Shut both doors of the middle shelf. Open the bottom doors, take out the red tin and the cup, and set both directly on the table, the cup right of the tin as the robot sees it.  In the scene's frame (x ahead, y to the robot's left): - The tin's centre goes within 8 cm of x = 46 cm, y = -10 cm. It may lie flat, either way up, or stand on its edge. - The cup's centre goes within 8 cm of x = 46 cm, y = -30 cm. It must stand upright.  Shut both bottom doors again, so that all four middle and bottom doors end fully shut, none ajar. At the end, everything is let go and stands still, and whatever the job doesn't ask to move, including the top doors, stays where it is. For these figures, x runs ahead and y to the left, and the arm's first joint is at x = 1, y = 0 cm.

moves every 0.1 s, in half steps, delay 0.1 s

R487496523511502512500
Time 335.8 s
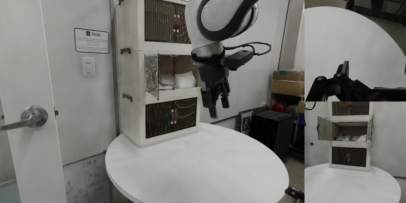C514 R557546382527596500434519427087e611433301

R473492548521504524500
R465486568530506535500
R467482575535508539500
R470478575535508542500
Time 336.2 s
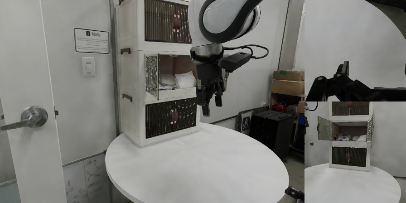C514 R551546389516598509432518429087e612433301

R470476572536510543500
R468474571536510543500
R468476571536510543500
R468476571536510543500
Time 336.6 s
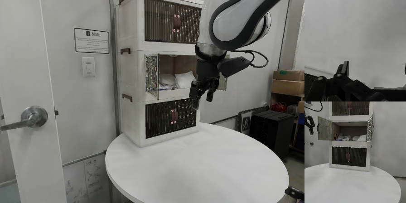C514 R545544401496596527427515434087e613433300

R468476571533510544500
R467478573533510544500
R464482575533510544500
R466488574530508541500
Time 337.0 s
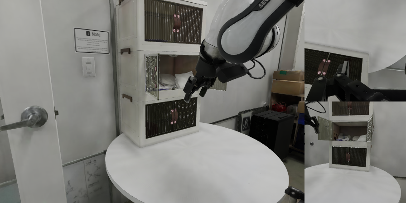C514 R539540412476586545422511438087e613433302

R470492570527508535500
R475496561521508530500
R484498545514506521500
R483496536512504516500
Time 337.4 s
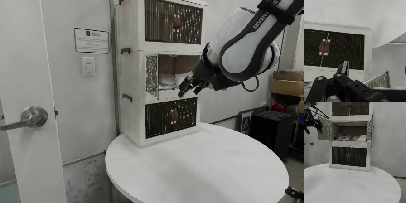C514 R535538421464574557419505442087e608433309

R482492532511504515500
R482488532511504515500
R485490532509504514500
R485492532509504514500
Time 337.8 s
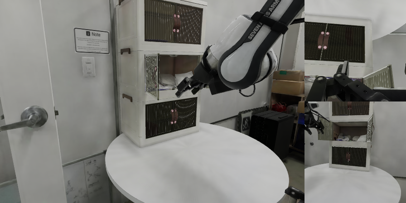C514 R533538425459568561418503442087e606434314

R485492532508504512500
R485492532508504512500
R486492530508504510500
R489492525506504508500
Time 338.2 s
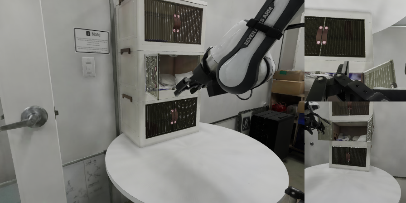C514 R531538427456563564418501443087e604434318

R493494520504502504500
R495494517
R499494516
R498492514
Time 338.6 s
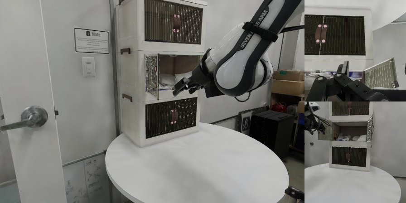C514 R530538428455562565417499444087e603435320

R498492514
R498492514
R499492513
R499494513
R499494513
R499494513
R499494513
R499494513
R498494511
R498496509
R497498506
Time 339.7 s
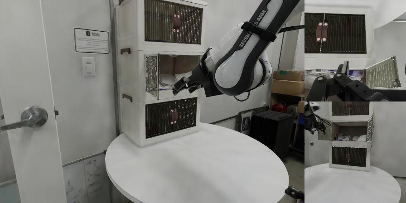C514 R530537429456561565417499444087e602435320

hold
hold
hold
hold
R472502507500498500500
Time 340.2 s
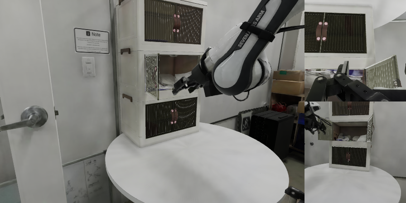C514 R530537430456561566417500444087e602435321

R441502514500494500500
R416504521500490500500
R429506519499492501500
R426510525497492500500
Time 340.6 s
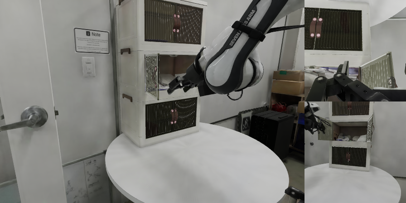C514 R523536431453560565419500442087e600436323

R422512532499492499500
R417510535497490497500
R418510552497494497500
R427508569
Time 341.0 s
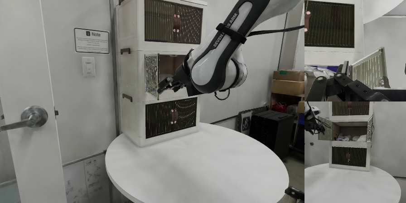C514 R513537435451560563421500439087e596438330

R443506570
R488506564497504497500
R533506559497510497500
R556506548498512496500
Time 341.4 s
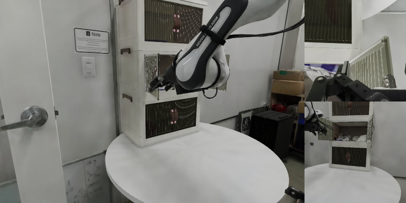C514 R506537444451560563421499439087e592442337

R574502543498514496500
R583500537497514497500
R591498536497514497500
R571498523499510499500
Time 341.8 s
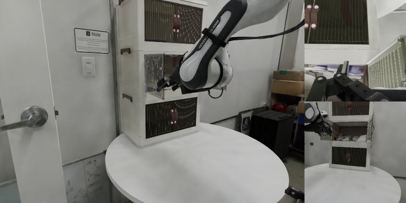C514 R516538452456560567416499445087e593442339

R569496525499510499500
R565496526499510499500
R573496533497512500500
R556496524497510500500
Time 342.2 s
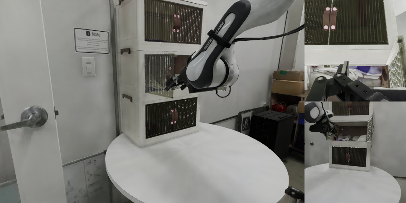C514 R527538458460560569413500450087e595442340

R553496537497510500500
R546496550497512500500
R547498567497512500500
R534500555496510502500
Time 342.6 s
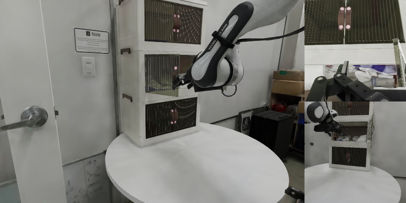C514 R536538464465560572411501455087e597443341

R527502565496510502500
R522504574494508500500
R520502588494510500500
R515502573496508502500
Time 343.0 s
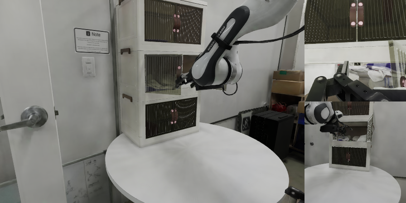C514 R541538473468560573408500460087e597445346

R504502579497506500500
R494504584
R488504594497504500500
R488502576
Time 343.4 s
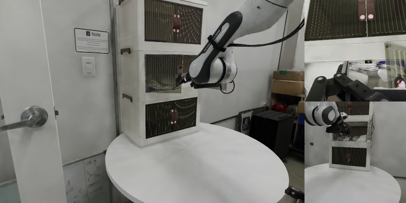C514 R542538484470560574407500462087e596449351

R480502579
R469502582
R461500591
R466498574
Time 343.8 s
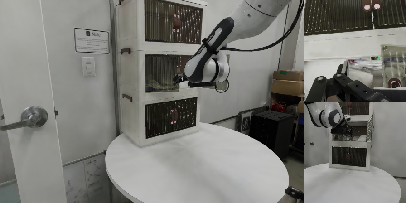C514 R540538495470560574407499463087e594454358

R504500541499504499500
R541500508497508497500
R574500483497510497500
R565494478497510497500
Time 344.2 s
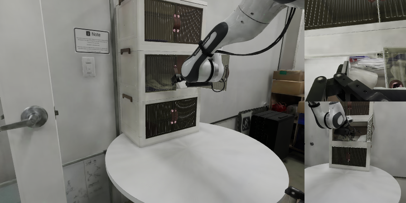C514 R540539502471560575407499464087e593458362

R576492463497510497500
R580488451497510500500
R589486443497512500500
R572486447497510500500
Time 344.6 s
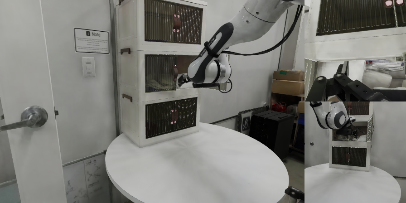C514 R551540501475560576405500469087e596457361

R573486442496510499500
R575486441496510502500
R587488439496512502500
R574488445496510502500
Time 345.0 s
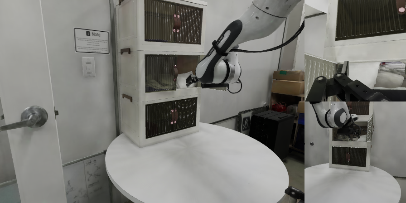C514 R562540498479560577403500474087e600453358

R573488442496510502500
R572488441497510500500
R580488438497510500500
R562488443497508500500
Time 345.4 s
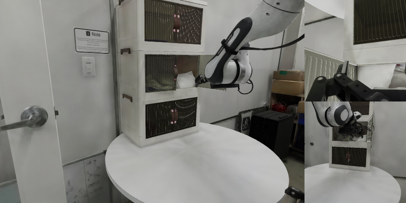C514 R574540494484560578402500479087e603450355

R568488454496510502500
R573486464497510503500
R585488469497512503500
R565488473499510501500
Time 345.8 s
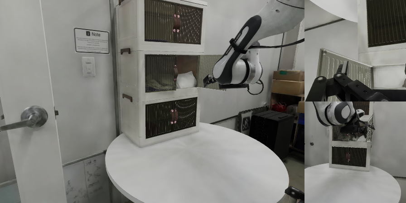C514 R585539491488560579401500485087e607448352

R564490485499510501500
R561490501497510503500
R567490512497512503500
R545490540497508500500
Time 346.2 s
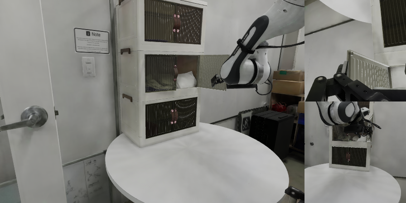C514 R597539492492560580400500490087e610447352

R516492566
R493496574
R459500549497494500500
R433504518497490500500
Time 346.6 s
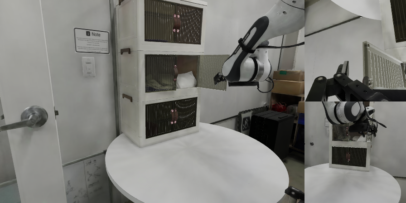C514 R601537499494560580400500493087e611449354

R422506491497488500500
R411502468497488500500
R411496452497488500500
R409496440497486500500
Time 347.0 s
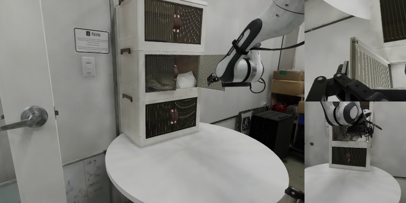C514 R591539499490560579401500488087e609451356

R426492444497488500500
R418488448497488500500
R411486449500486500500
R401484448500484500500
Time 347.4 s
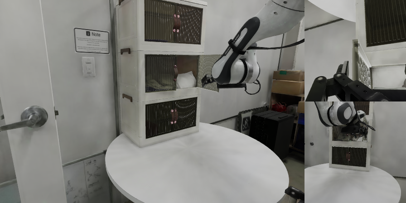C514 R580540494486561578402500482087e606449354

R421484456500488500500
R423486463499488499500
R422488470499488499500
R415488475499488499500
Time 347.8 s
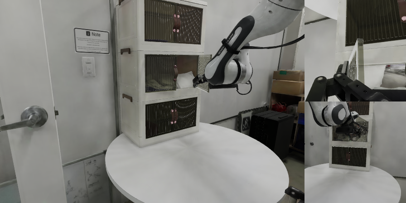C514 R567540490480560577403499475087e603449353

R432488479499490499500
R430488494499490499500
R428490508499490499500
R417494520499490499500
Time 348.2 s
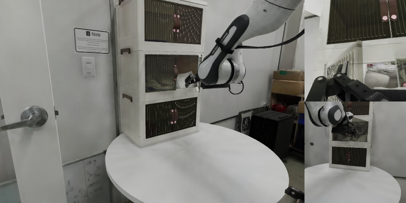C514 R555539488475560576405499469087e600449353

R432498519497492497500
R431502535497486497500
R433502550497482497500
R438500560497478497500
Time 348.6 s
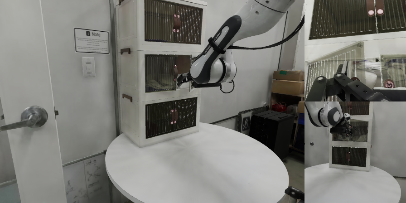C514 R544538490470560574407499464087e598451355

R450500568498482496500
R460502569500486497500
R466504561500490497500
R466504550498490496500
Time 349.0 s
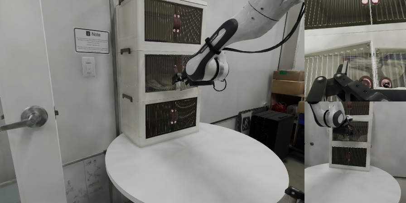C514 R538538498465560572410498457087e600457362

R469504540500492494500
R473502533500492494500
R479502524500492494500
R480502519498494493500
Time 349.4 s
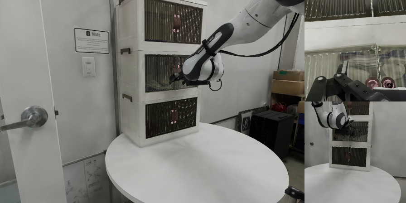C514 R534538504463559571410497455087e600461366

R483502519498494493500
R484502518498494493500
R482500516500494494500
R482500516500494497500
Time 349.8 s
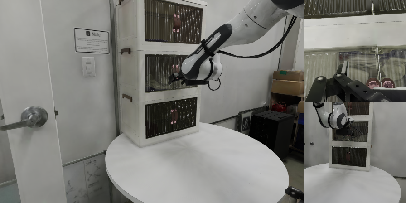C514 R534538505463560570411498454087e600463368

R482500516500492497500
R482500514500488497500
R485500511500482497500
R486500509500484497500
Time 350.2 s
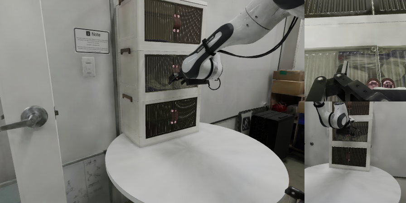C514 R533538506461561569412498452087e602463368

R486500509500488497500
R488500508501494496500
R488500505501496496500
R488500505501496496500
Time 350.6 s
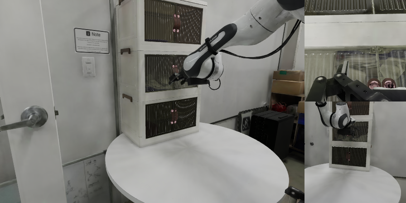C514 R533538506458560567414498448087e605465370

R488500505501496496500
R488500505501496496500
R488500505501496496500
R488500505501496496500
R488500505
R488500505
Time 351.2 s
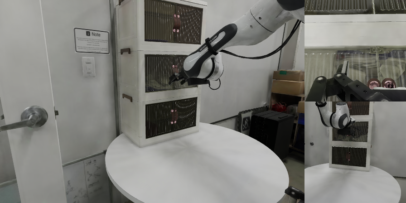C514 R533538506458560567415498448087e605465370

R488500505
R488500505
R502514483500506497500
R517530464500514497500
R531546442500524497500
R531540439500522497500
R535544432497522497500
R540546434496522499500
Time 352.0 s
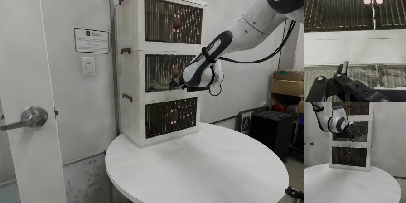C514 R535546503463560571411500454087e599464369

R549556434496522499500
R542542444497518500500
R533550454497514500500
R525558466497510500500
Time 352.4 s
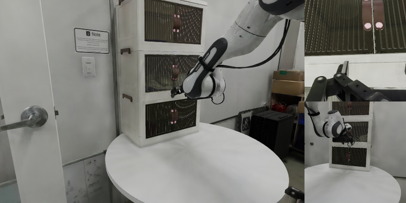C514 R538556497469560573408501460087e593464367

R521574476499508501500
R516562482499506501500
R515572486499506501500
R512576489500506503500
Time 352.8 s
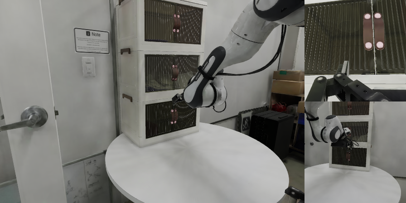C514 R540566494470561573408501462087e591467369

R510582492
R508564497
R499564516
R492564533
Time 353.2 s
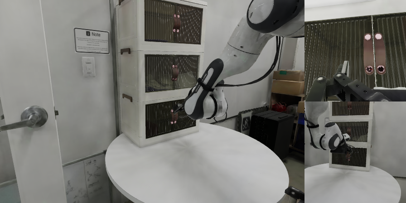C514 R541578492470562573407500462087e590474373

R488554540
R480544555501506501500
R476532562501506501500
R473522562501506501500
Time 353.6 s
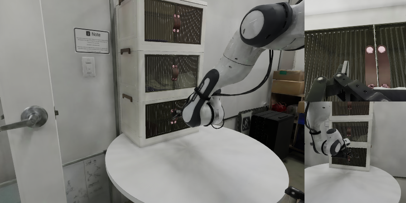C514 R540587496470561573407500463087e588482377

R480512549
R488508540
R495506536
R509504529497506500500
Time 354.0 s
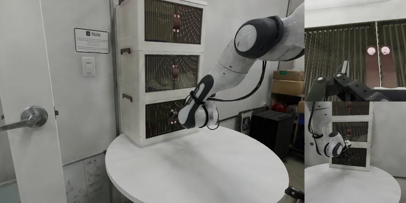C514 R537590502470560574407500463087e586489379

R517500523497508500500
R522498517497508500500
R519496512497506500500
R519496509497506500500
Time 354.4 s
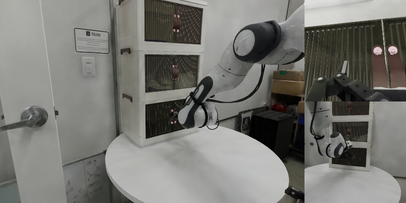C514 R538590505471560575407500464087e586492380

R520496507497506500500
R522496506497506500500
R525498509497508500500
R523498507497508500500
R523496507497506500500
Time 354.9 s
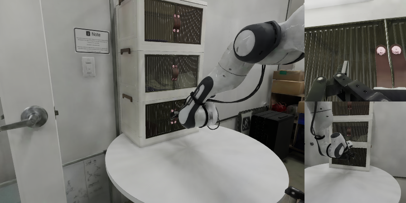C514 R539590506472560575406500465087e586492380

R523496507497506500500
R523496507497506500500
R523496507497506500500
R523496507497506500500
R523496507499506499500
R523496507
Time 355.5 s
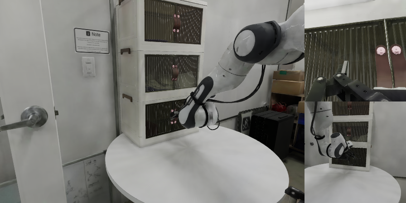C514 R539590506472560575406499466087e586492380

R523496507
R523496507
R523496507
R523496507
R523496507
R531494493498510496500
R538492475497516497500
R543490455497522497500
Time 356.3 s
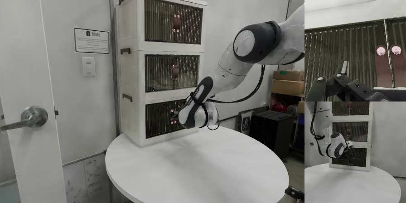C514 R539591506473560575406498467087e585492380

R549490437496524496500
R551488419494526495500
R550488408491526495500
R546488399488526495500
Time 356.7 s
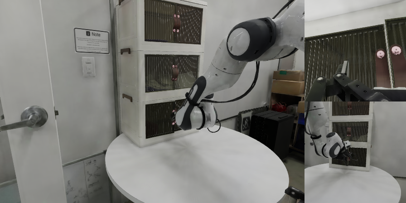C514 R541591500481561577403498477087e578488375

R541488394487526496500
R535486392487526496500
R528486391484524497500
R520486391484518497500
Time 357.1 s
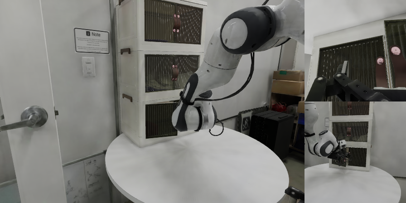C514 R544591489491564576401499489087e569482368

R513486390483512498500
R493476413489498501500
R474466436493486502500
R459458455497478500500
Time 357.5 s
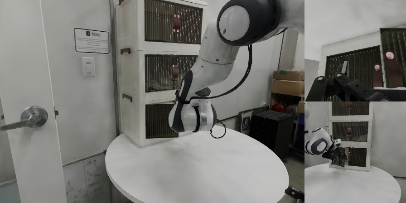C514 R544590479495567574400500493087e564477360

R447452466500470500500
R455436484504466501500
R464424498506462503500
R478412510509460502500
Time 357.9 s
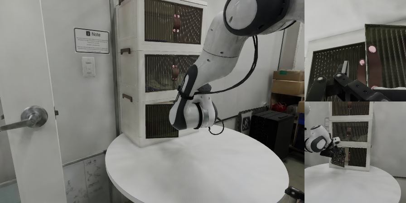C514 R537586478486567573402499481087e569473361

R484404515509458502500
R482402516511458502500
R475404515511458502500
R476428503507468501500
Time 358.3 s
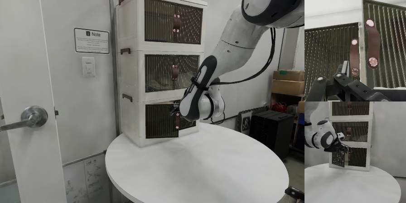C514 R535575484471563572407499464087e583468366

R477456493506478500500
R478478483501486499500
R472490477500490497500
R473492476500490497500
